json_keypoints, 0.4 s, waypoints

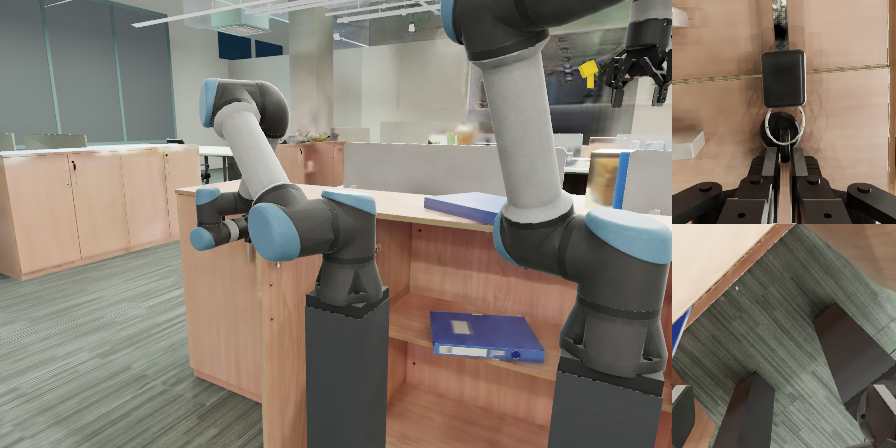R 325 -246 717, -2 3 -100, -67 -75 -1, 85. L 388 842 327, 100 1 0, 0 -8 100, 6. Camera -803 -215 678, 83 51 -22, 53 -85 0
{"right": {"points": [326.4, -249.1, 837.3, 359.5, -206.5, 717.9, 289.6, -284.7, 716.7]}, "left": {"points": [267.9, 841.1, 327.2, 387.9, 841.1, 340.2, 387.9, 843.2, 314.6]}}

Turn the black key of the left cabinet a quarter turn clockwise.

{"right": {"points": [326.4, -249.1, 837.2, 359.5, -206.5, 717.9, 289.6, -284.7, 716.6]}, "left": {"points": [267.9, 841.7, 327.4, 387.9, 841.2, 339.0, 387.9, 843.1, 315.7]}}
